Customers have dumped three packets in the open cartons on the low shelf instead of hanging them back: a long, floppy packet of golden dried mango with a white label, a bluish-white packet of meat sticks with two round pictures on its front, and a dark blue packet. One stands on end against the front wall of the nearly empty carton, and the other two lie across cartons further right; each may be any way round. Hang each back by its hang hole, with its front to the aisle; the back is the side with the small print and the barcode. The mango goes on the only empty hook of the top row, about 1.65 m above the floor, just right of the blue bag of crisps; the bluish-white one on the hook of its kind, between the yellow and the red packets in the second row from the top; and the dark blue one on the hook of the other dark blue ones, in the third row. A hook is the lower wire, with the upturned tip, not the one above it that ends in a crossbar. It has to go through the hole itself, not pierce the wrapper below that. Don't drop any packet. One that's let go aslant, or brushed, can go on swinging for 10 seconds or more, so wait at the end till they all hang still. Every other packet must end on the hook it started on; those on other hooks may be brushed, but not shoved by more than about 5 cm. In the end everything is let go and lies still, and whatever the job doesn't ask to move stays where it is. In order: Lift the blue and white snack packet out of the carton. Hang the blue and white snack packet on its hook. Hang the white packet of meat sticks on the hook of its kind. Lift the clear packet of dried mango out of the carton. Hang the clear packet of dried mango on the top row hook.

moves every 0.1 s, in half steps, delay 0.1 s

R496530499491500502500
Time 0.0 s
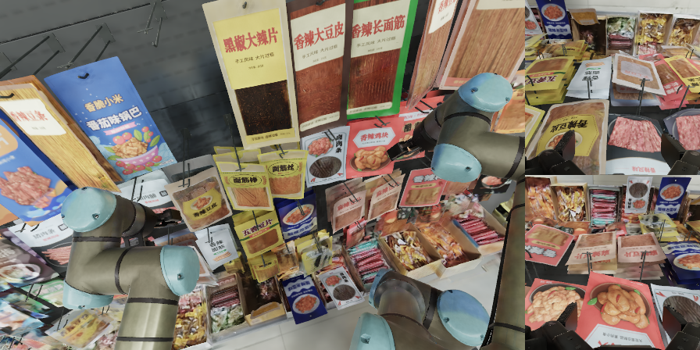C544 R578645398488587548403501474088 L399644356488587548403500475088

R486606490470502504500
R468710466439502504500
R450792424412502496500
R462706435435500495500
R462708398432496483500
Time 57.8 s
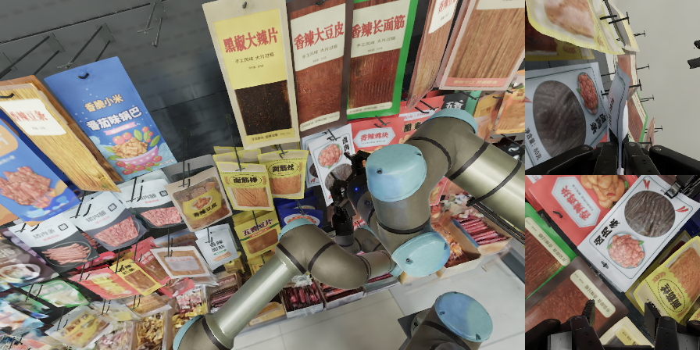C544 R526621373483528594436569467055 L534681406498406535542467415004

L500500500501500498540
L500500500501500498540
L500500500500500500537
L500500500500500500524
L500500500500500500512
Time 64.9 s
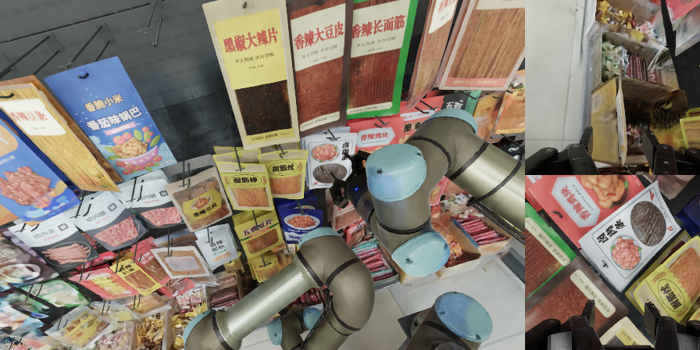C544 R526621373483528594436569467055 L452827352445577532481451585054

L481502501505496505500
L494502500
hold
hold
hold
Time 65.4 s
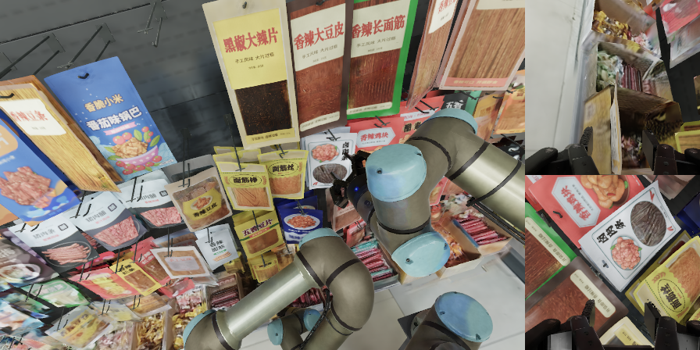C544 R526621373483528594436569467055 L449828353441574533481447583054

hold
L484526514
L447572533
L427590540
L446560524
L481518507
hold
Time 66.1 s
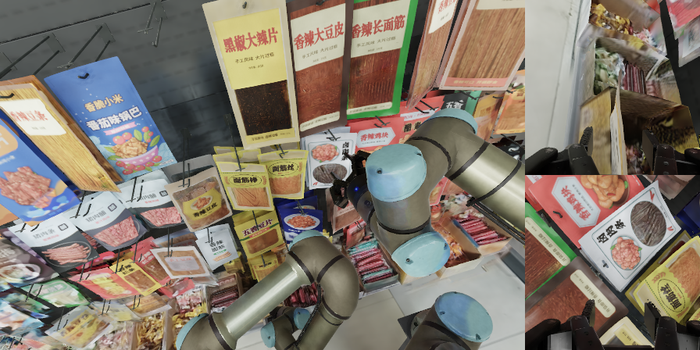C544 R526621373483528594436569467055 L439840358441574533481447583054

hold
hold
L500500500500500500460
L500500500500500500460
L500500500500500500460
L500498500500500500464
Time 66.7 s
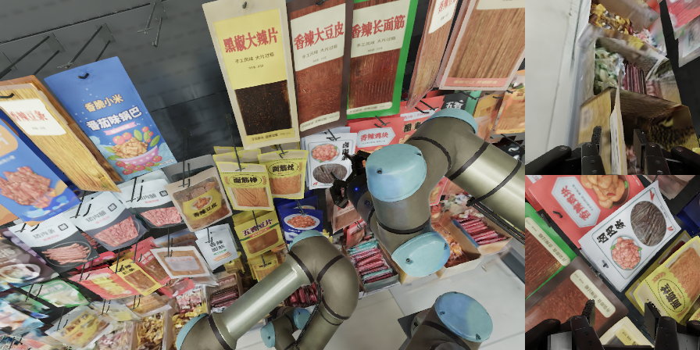C544 R526621373483528594436569467055 L439840358441574533481447583029

L500498500500500500479
L500498500500500500490
hold
hold
hold
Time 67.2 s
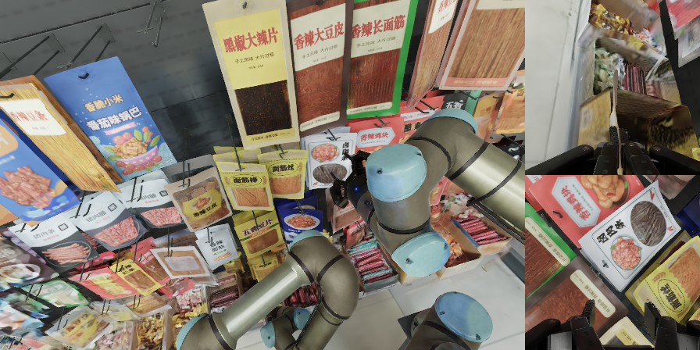C544 R526621373483528594436569467055 L439840358441574533481447583004

hold
L509472482
L520446466
L525414447498502499497
L526404443
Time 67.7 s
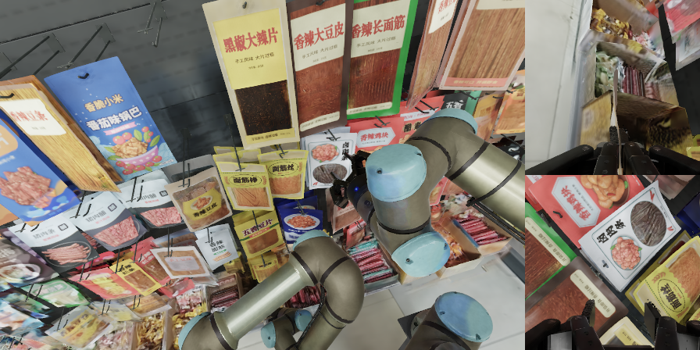C544 R526621373483528594436569467055 L441833354441574533481448583004

L522394436
L524394434
L521396433
L520396435
L524404451499488498497
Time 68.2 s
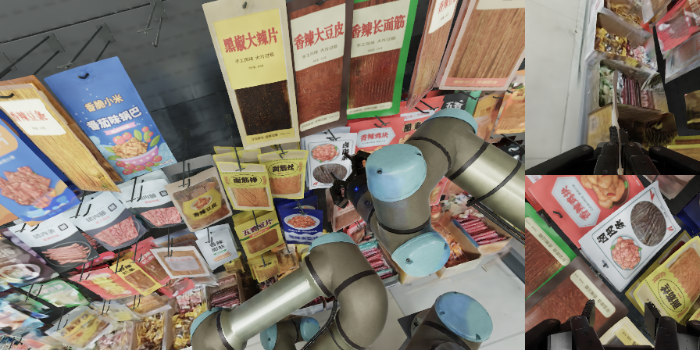C544 R526621373483528594436569467055 L446810340441574533482448584004

L532412467498478493497
L536420491497464489497
L531420502497462487497
L525414515497458487497
L520408518498460485497
